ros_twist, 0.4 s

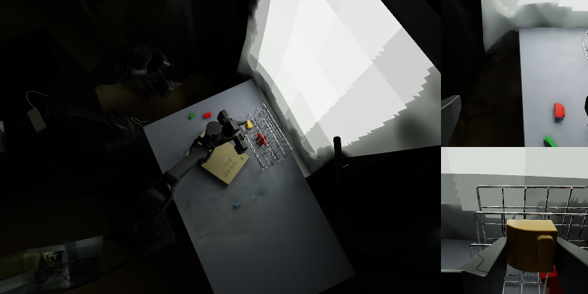R 541 -24 160, 96 8 -26, 8 -100 0, 27. L 352 249 280, 76 0 -64, -1 -100 0, 86. Camera 293 -323 1193, 11 24 -96, 91 -42 -1

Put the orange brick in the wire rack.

right_twist: {linear: {x: 0.050, y: 0.003, z: -0.014}, angular: {x: 0.00, y: -0.14, z: -0.04}}
right_gripper: {position: 0.000}
left_twist: {linear: {x: 0.000, y: 0.000, z: 0.000}, angular: {x: 0.00, y: 0.00, z: 0.00}}
left_gripper: {position: 0.086}
